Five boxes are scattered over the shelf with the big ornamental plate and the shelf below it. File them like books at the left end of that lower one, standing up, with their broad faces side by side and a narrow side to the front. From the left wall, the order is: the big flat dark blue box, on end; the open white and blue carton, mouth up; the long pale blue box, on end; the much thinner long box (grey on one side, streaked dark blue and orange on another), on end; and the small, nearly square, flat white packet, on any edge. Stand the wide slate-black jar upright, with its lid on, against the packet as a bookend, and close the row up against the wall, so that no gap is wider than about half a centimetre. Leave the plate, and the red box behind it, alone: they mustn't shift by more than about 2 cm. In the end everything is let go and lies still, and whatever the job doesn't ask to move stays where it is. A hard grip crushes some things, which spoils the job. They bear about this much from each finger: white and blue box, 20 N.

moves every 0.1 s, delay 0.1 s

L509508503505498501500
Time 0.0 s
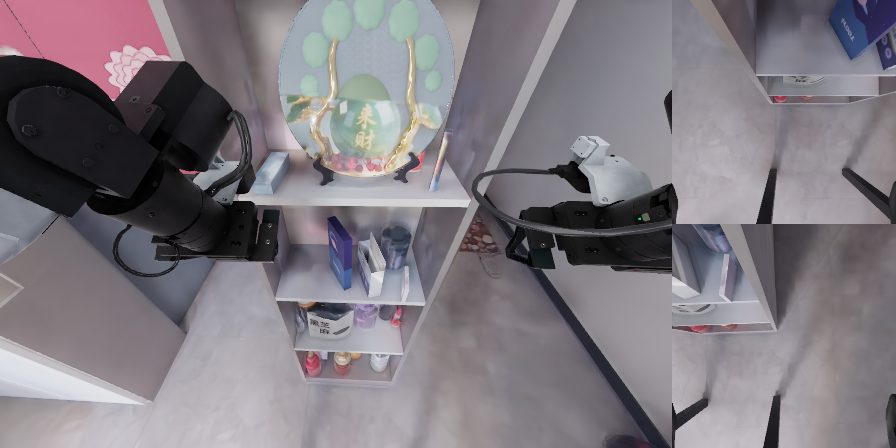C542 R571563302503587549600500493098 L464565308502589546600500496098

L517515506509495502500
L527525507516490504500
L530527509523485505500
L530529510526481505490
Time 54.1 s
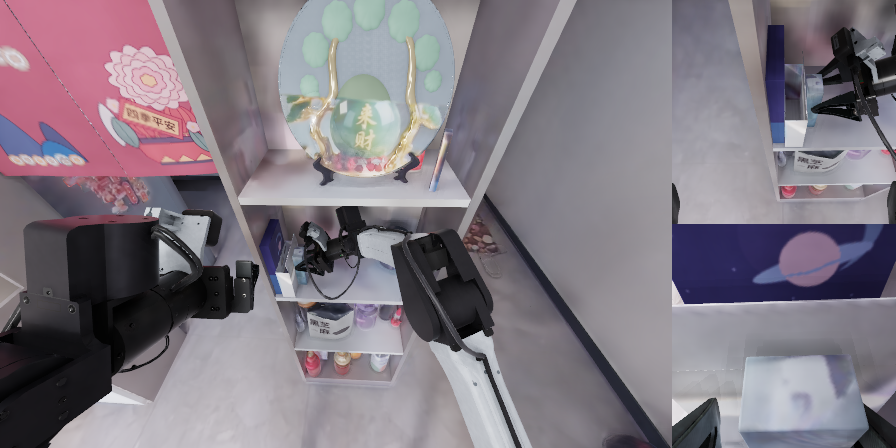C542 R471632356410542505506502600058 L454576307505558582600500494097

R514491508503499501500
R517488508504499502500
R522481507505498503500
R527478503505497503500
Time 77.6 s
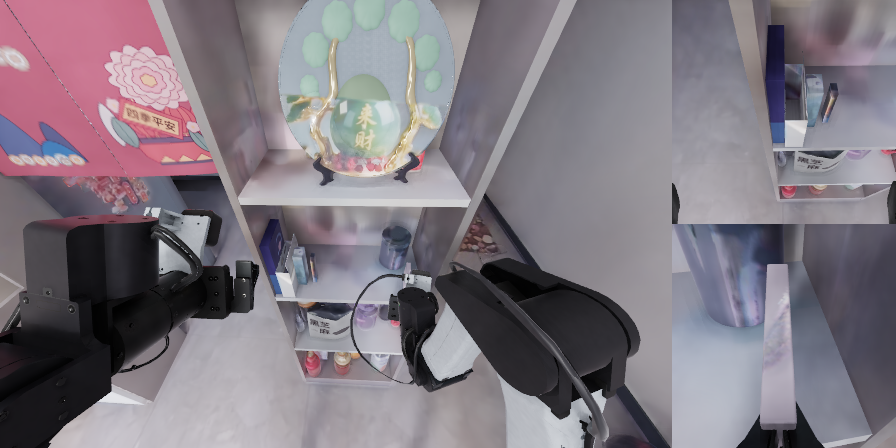C542 R546642338518542589598500480004 L454576307505558582600500494097

hold
hold
R488499500
R475498501499499500500
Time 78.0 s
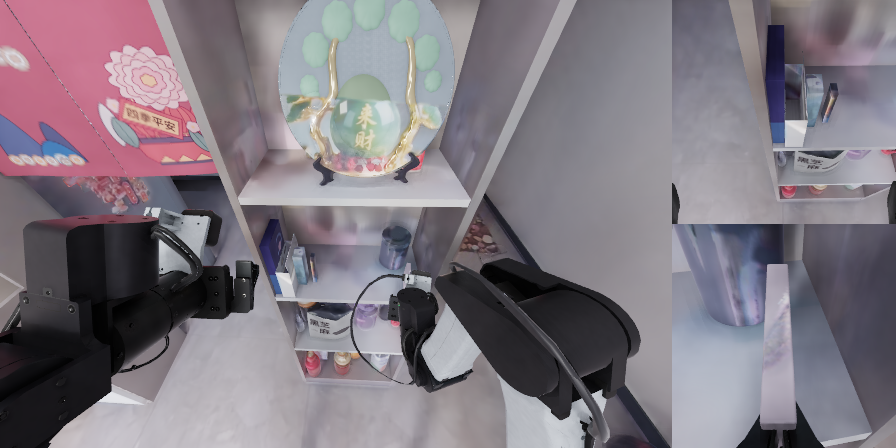C542 R545643338519543588598499480004 L454576307505558582600500494097

R457496504
R446490511503499501500
R441485518506500503500
R442486519506501503500
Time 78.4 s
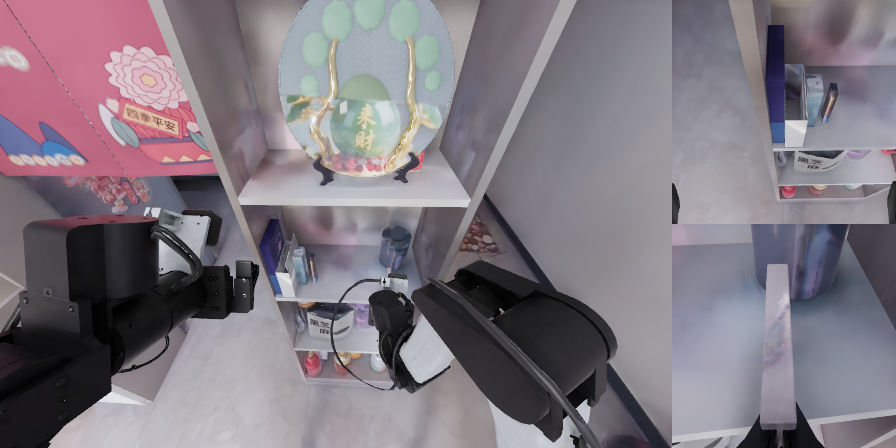C542 R527643337514546588599497486004 L454576307505558582600500494097

R444490520505501503500
R444497520504500503500
R445508520502499502500
R445514520500499501500
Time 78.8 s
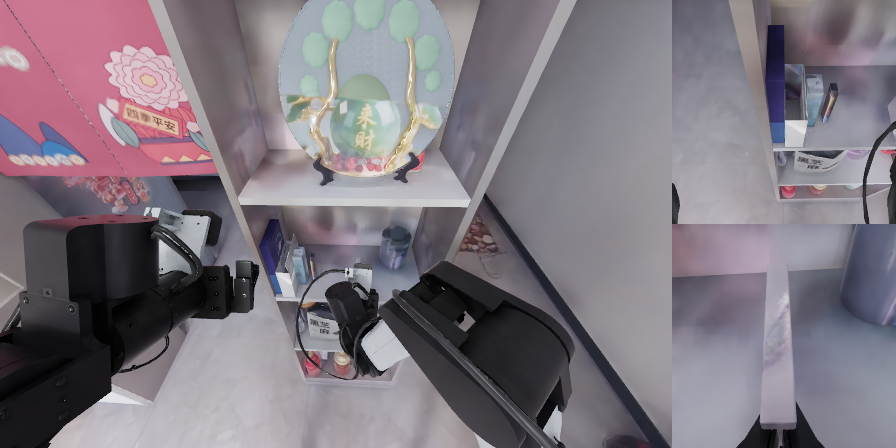C542 R507640342509543590599501489004 L454576307505558582600500494097

R448519520500498500500
R450520520500497500500
R463519516
R475517512499499499500
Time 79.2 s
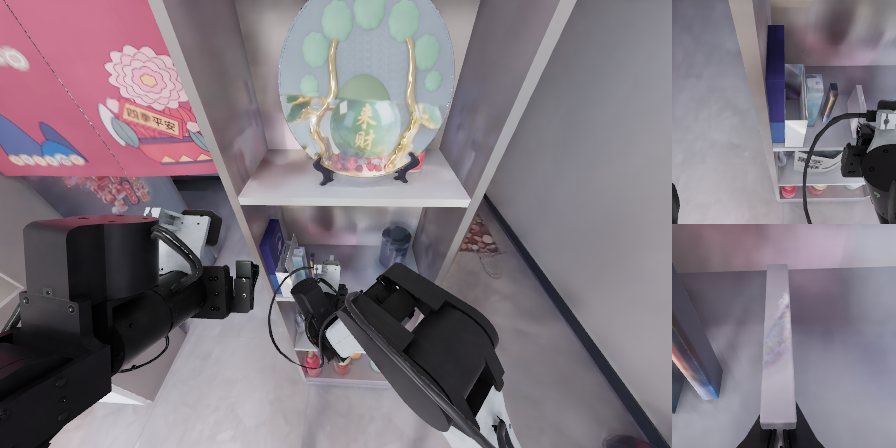C542 R490644347505544590600500494004 L454576307505558582600500494097

R487512509
R494510507
R497510505
R498510504
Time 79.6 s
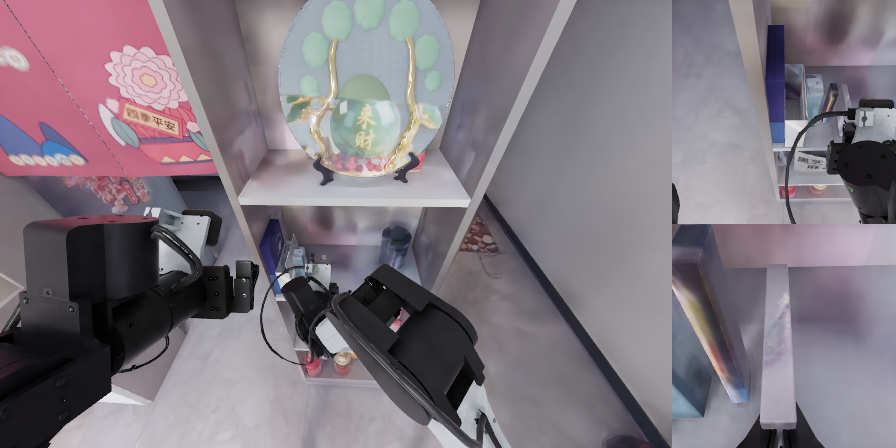C542 R487644349505544590600501494004 L454576307505558582600500494097

R498511504
R499509502
R499505502
R499500502
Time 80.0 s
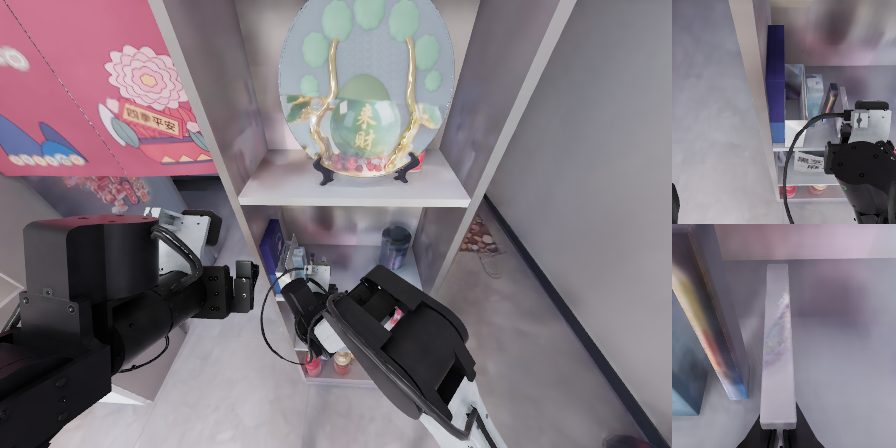C542 R487647349506544590600500494004 L454576307505558582600500494097

hold
hold
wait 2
R498501500
R495502501
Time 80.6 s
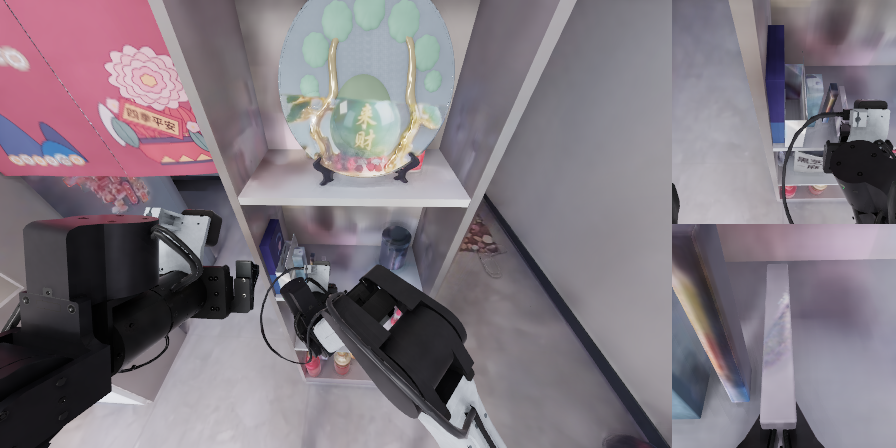C542 R486647350506544590600500494004 L454576307505558582600500494097

R494503501
R492503500
R492503499
R493502500
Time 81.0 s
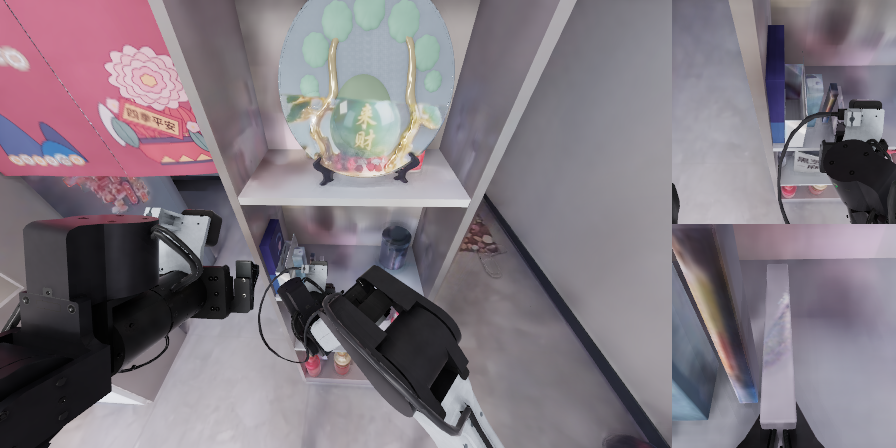C542 R484648350506544590600500494004 L454576307505558582600500494097

R493501500
R493501500
R492501500
R491501500
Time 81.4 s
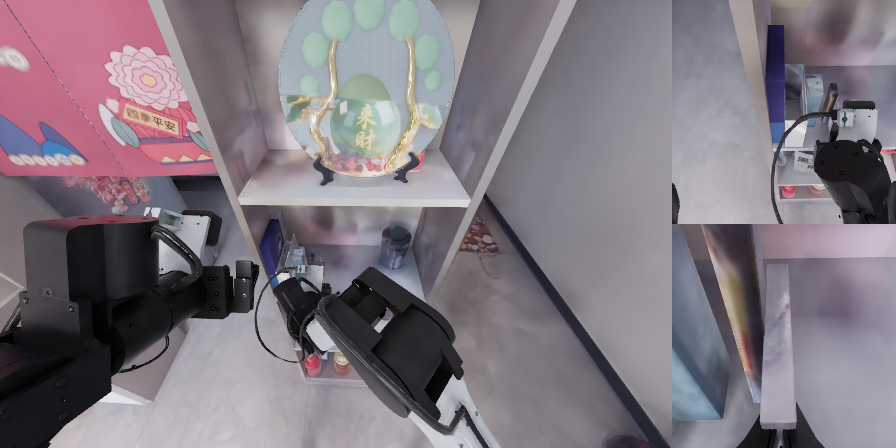C542 R482648350506544590600499494004 L454576307505558582600500494097

R491501499
R491501499
R491500500
R491500500
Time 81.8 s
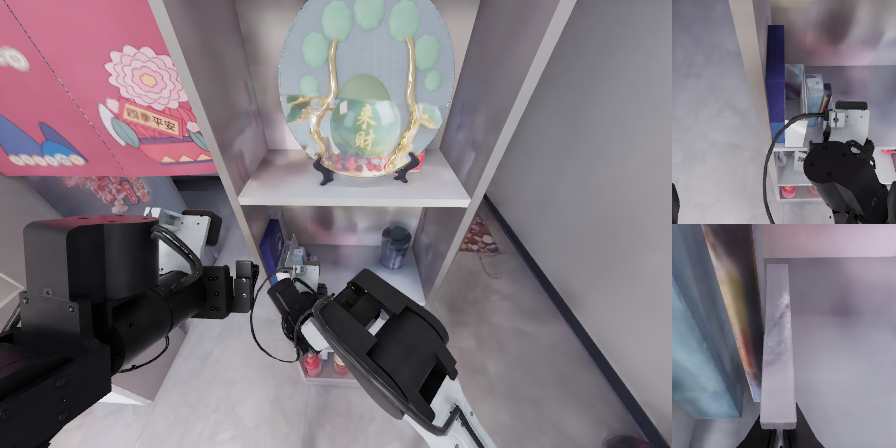C542 R479648350506544590600499494004 L454576307505558582600500494097

R494500500
R496500499
R498501499
R498501499
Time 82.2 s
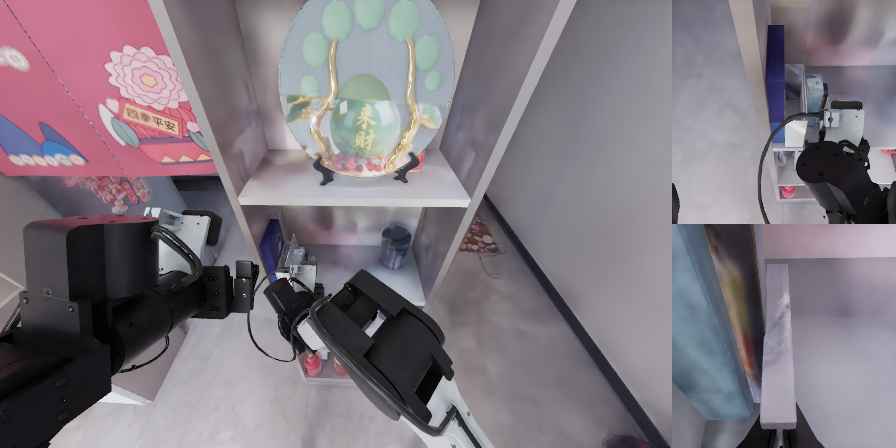C542 R478648351506544590600499493004 L454576307505558582600500494097

R498503499
R498505499
R498504499
R498502500
R499502499500498501517
R499502499500498501517
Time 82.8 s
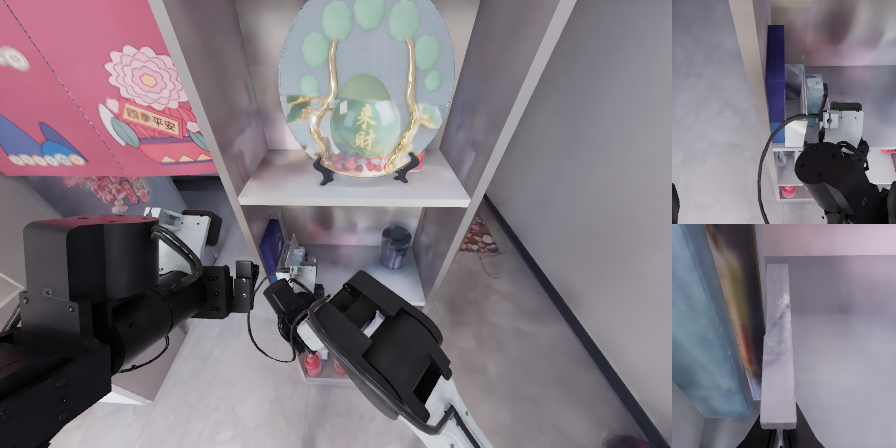C542 R478648351506544590600499493010 L454576307505558582600500494097

R499503499500498501510
R500504498
R500505498
R501506497
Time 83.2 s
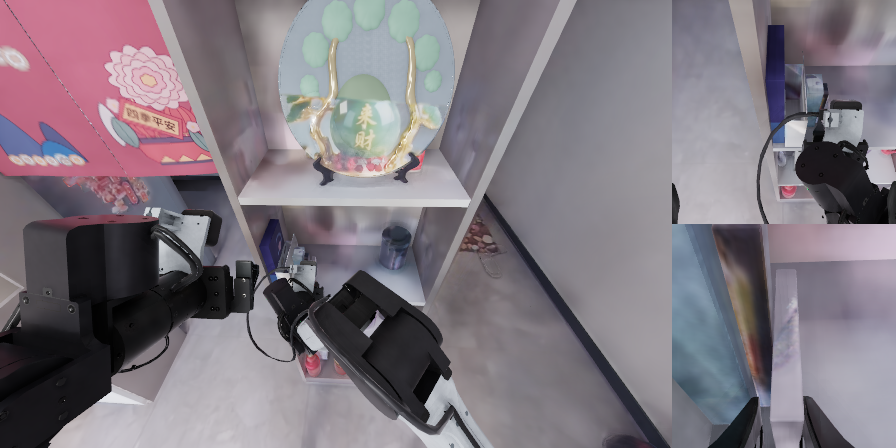C542 R477648351505543590600501494020 L454576307505558582600500494097

R502506497
R503505497
R503504498
R502502499
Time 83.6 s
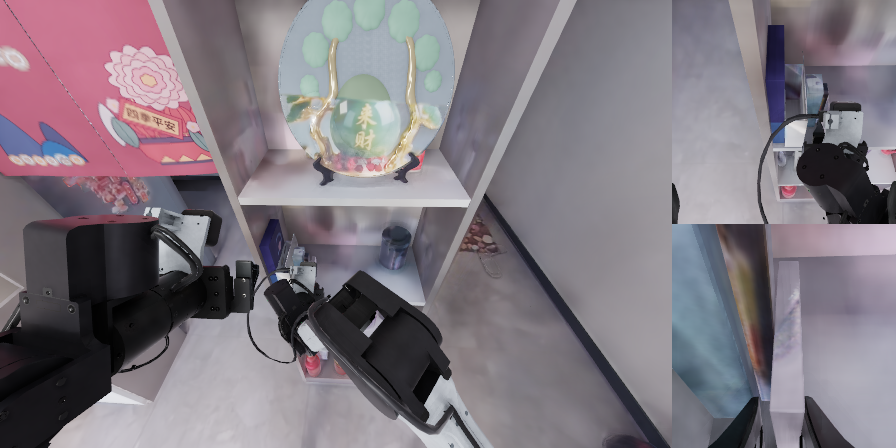C542 R477649350504543590600501495020 L454576307505558582600500494097

hold
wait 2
R501500498
R500500495
R499500490
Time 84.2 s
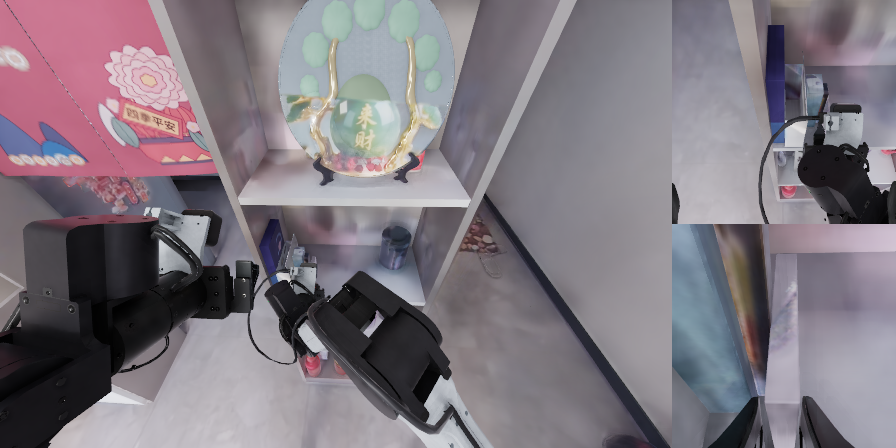C542 R478650350504544590600500495020 L454576307505558582600500494097

R497498486
R496495478
R497490474
R515481483504504503500
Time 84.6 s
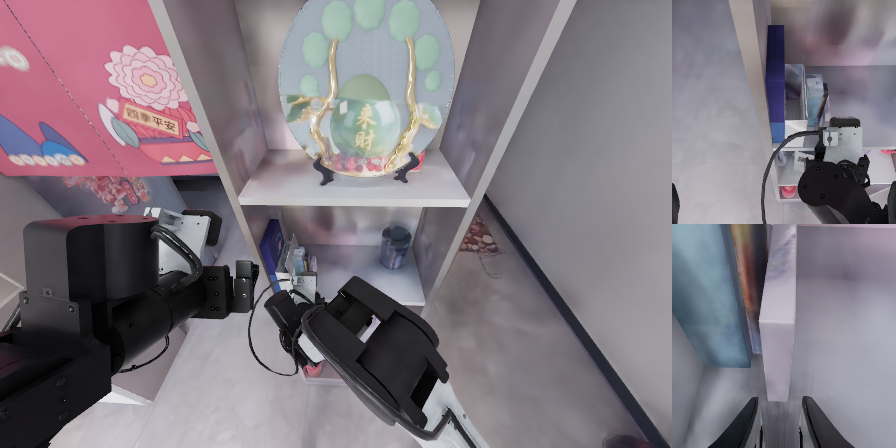C542 R478655342504547588600496498020 L454576307505558582600500494097

R530469496506505505500
R546459511508507506500
R558457521508508505500
R564462523507507502522
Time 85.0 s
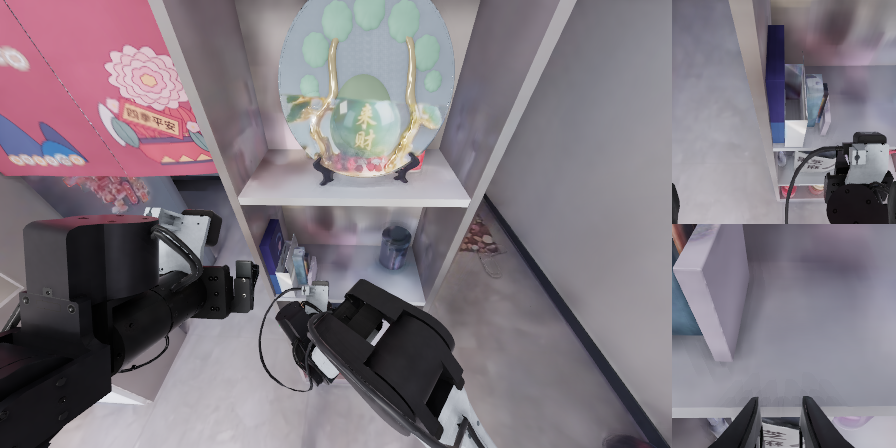C542 R492651340507543590600500492020 L454576307505558582600500494097

R563467522507505501522
R560469521507505499540
R559471521507505498540
R557471525506504498540
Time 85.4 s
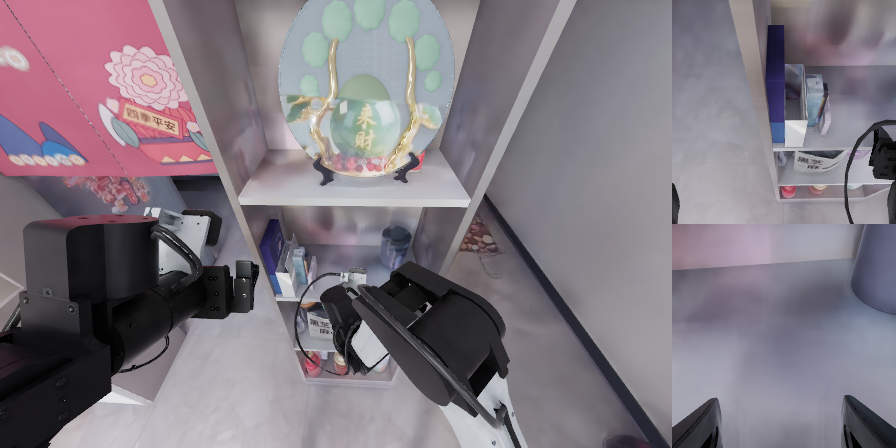C542 R515646347516538591599500483076 L454576307505558582600500494097

R556471529505503499522
R550472532504502500509
R543472532504501501500
R527473527504499502500
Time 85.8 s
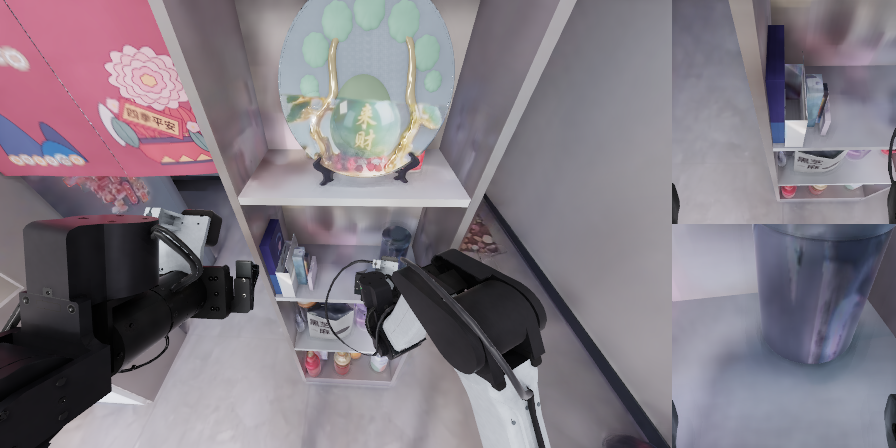C542 R536644354524538589597497476097 L454576307505558582600500494097

R515471525505498502500
R502469521506497502500
R497469519507498502500
R496469516507499503500
